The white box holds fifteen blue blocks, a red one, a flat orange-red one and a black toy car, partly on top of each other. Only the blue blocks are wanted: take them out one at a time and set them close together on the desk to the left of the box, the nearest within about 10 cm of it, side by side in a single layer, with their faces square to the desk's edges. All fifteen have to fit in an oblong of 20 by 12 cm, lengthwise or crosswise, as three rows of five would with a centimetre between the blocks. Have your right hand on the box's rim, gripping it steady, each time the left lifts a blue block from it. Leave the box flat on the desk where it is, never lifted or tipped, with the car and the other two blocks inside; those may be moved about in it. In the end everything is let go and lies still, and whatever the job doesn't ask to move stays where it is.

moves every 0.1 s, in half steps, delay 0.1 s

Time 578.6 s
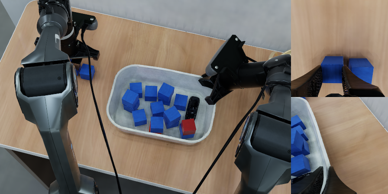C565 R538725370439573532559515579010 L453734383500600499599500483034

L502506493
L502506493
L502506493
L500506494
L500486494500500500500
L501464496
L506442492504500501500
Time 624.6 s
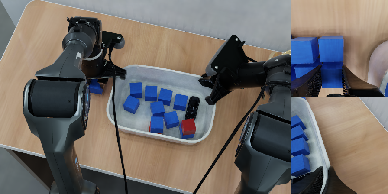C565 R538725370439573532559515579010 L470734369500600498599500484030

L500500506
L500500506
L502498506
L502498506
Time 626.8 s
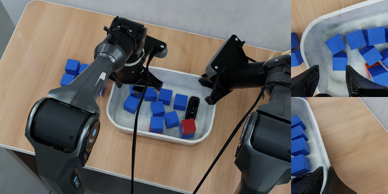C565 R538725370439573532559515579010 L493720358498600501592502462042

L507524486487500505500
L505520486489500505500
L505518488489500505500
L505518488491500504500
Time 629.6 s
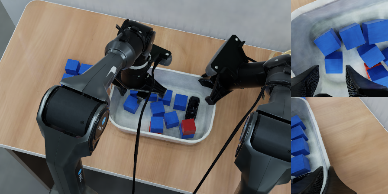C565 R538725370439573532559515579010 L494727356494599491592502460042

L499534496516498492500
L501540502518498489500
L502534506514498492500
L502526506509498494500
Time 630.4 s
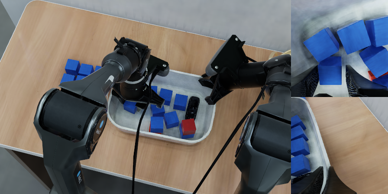C565 R538725370439573532559515579010 L494734354498600498592501461036

L499502502502498499471
L499502502502500499472
L499502502501500498472
L499478502
L497454503
L497424503505498497490
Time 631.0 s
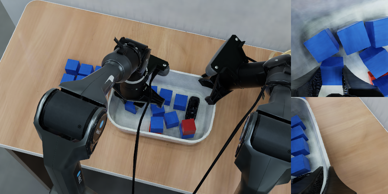C565 R538725370439573532559515579010 L494734354498600498592501461029

L497402503509500496490
L481406505511496495490
L465418507511494495490
L439442512510492497490
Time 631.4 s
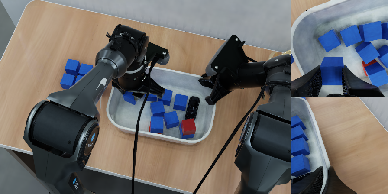C565 R538725370439573532559515579010 L493721355499600502593501463029

L423458514510490497490
L425468515510492497490
L422480516508492500490
L417490515504490501490
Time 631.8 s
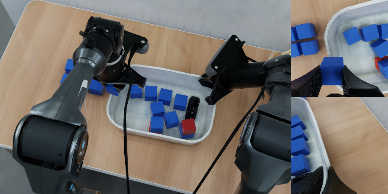C565 R538725370439573532559515579010 L482714358500600506595502469029

L419496513502490501490
L419508513499490502490
L419522515496490501490
L433526513494494502490
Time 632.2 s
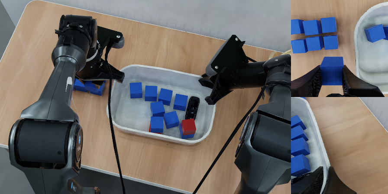C565 R538725370439573532559515579010 L469715360499600505597502477029

L447542512494494502490
L462548512496494501490
L470550512498496501490
L475544508498496501490
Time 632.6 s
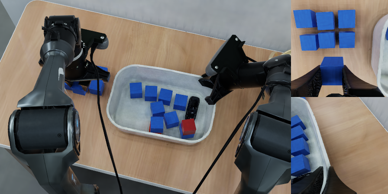C565 R538725370439573532559515579010 L461721361499600500598501482029

L483540505
L488536503
L492532502
L492528502
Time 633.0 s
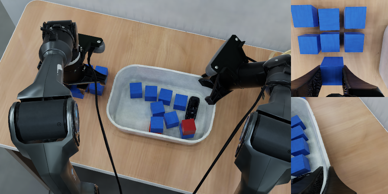C565 R538725370439573532559515579010 L459727361500600498599500484029

L492524502
L492524502
L492524502
L492522502
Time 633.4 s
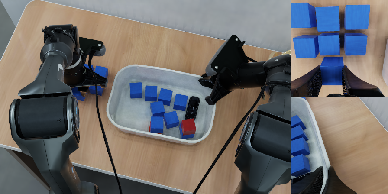C565 R538725370439573532559515579010 L459730361500600498599500484029

L494516502
L494510500
L494506500
L494506500
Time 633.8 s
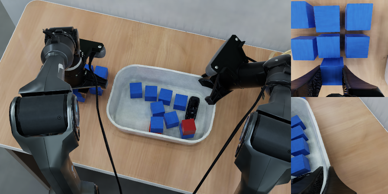C565 R538725370439573532559515579010 L459732362500600499599500484029

L494506500
L494506500
L494506502
L494504502
L492504500
L492504500
L494504502
L494504502
L494504502
L492504500
L494504500
L494504502
L496504501
L496502499
L494502502
L494502500
L496502499
L496502499
L496502499
L496502499
L496502499
L496502501
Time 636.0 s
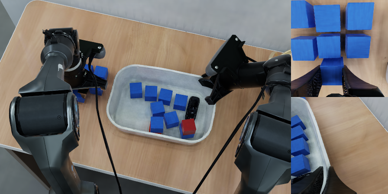C565 R538725370439573532559515579010 L459732361500600499599500483029

hold
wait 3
L499504502
L501510504
L501512504
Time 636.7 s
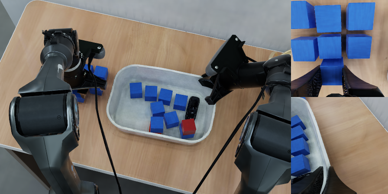C565 R538725370439573532559515579010 L459733362500600500599500483029

L501514502
L500510500498498499514
L500506500498498499509
L502504499498500501507
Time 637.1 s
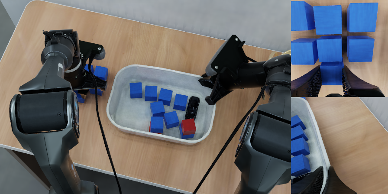C565 R538725370439573532559515579010 L459734362500600499598500483034

hold
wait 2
L502480501
L502458501
L509440502500510500500
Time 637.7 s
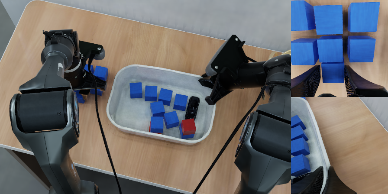C565 R538725370439573532559515579010 L458734362499600499598500483038

L516430500500522500500
L529436499500536500511
L535446499500544500511
L543456499499548498507
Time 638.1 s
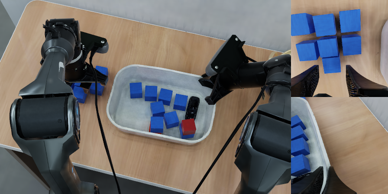C565 R538725370439573532559515579010 L461726363499600499596500471045

L548464500501548498500
L549470500502548499500
L551474499502548499500
L554476501502548499500
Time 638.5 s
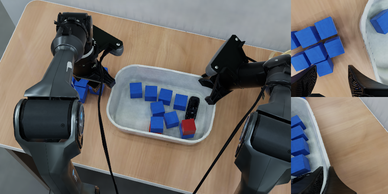C565 R538725370439573532559515579010 L467722363499600499585500447049

L554480501502550499500
L554482501504550499500
L554486501502550499500
L554488501502548499493
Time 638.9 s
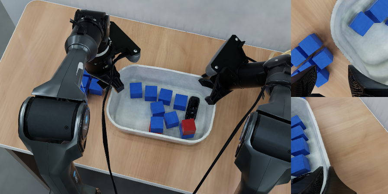C565 R538725370439573532559515579010 L475721363499600500567500426049

L554490501502548499493
L552496501500548500500
L552500501498548499500
L552502501498548501500
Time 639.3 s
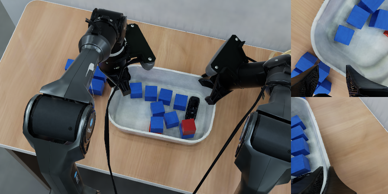C565 R538725370439573532559515579010 L483720363500600501546501411043

L552502501498548501500
L551506499496540499500
L543508499498532499500
L535508499498522499500
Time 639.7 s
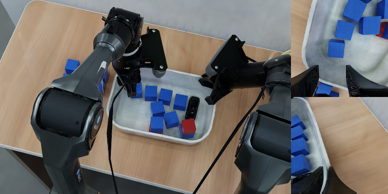C565 R538725370439573532559515579010 L490721364500600500522500403043

L524512498498514499500
L518514499499508498500
L515514500
L513516501
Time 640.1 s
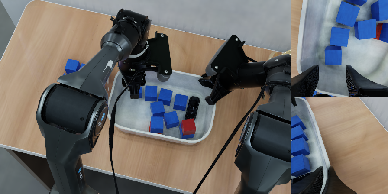C565 R538725370439573532559515579010 L493723363499600499515499401043

L510518497
L509520496
L509514496
L507510496
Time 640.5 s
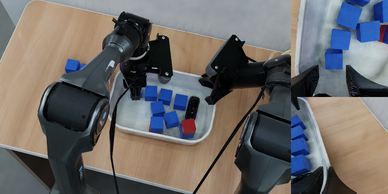C565 R538725370439573532559515579010 L494726363499600499514499401043

L507504496
L507502496
L507502496
L505502497
L505502497
L505502497
L505502497
L505502497
L505502497
L505502497
L505500497
L505500497
L503500497
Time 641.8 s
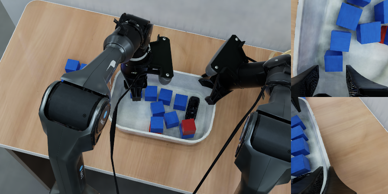C565 R538725370439573532559515579010 L494727363500600499514499401043

hold
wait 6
L502512501
L504526501
L505538503
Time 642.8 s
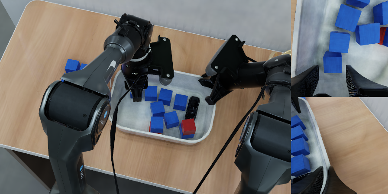C565 R538725370439573532559515579010 L495727363500600499514499401043

L503542503
L501534504
L501526502
L501514502
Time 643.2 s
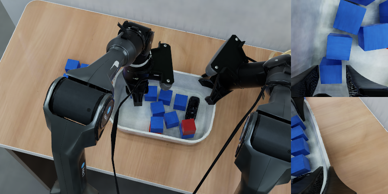C565 R538725370439573532559515579010 L495734363500600498513498401043

L501506502
L501502502500500500460
L501502502500500500460
L501502502500500500472
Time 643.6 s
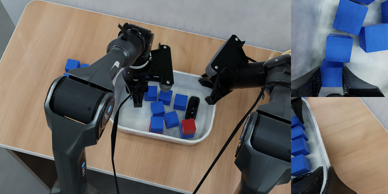C565 R538725370439573532559515579010 L495735363500600498513498401029

L501502502500500500472
L501502502500500500472
L501474502
L501448502
L495418503506494498490
L488396501508490498490
L471402499512476497490
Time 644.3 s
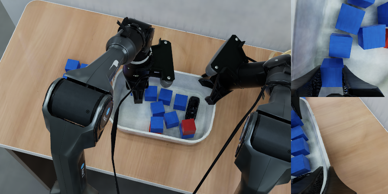C565 R538725370439573532559515579010 L495729364500600499514499401029

L454418499509466496490
L438440500509456496490
L430454500507452496490
L425466499505448497490
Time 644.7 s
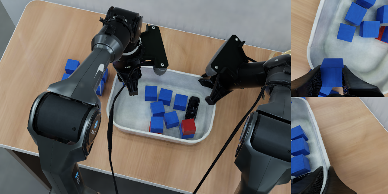C565 R538725370439573532559515579010 L489717364502600505530504405029

L422474493504448499490
L421482491502448499490
L421484491501448498490
L419488492500448500490
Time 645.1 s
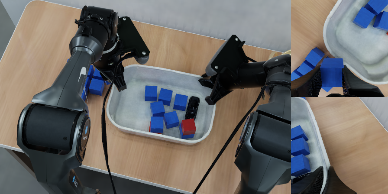C565 R538725370439573532559515579010 L478714365502600508555505417029

L417490492500448500490
L419494492500448500490
L419496490498450501490
L419502492496450499490
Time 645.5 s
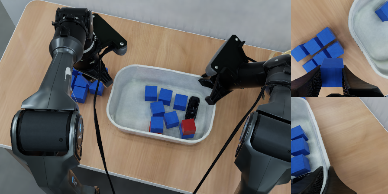C565 R538725370439573532559515579010 L466715364500600507576504436029

L421508491496450499490
L428522492494450500490
L434534492491450498490
L447548493489454499490
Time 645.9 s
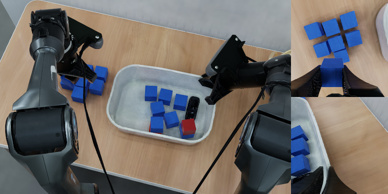C565 R538725370439573532559515579010 L455717364500600505591502458029

L458550496492460500490
L469542500496470501490
L480536501498480501490
L484532502501488502490
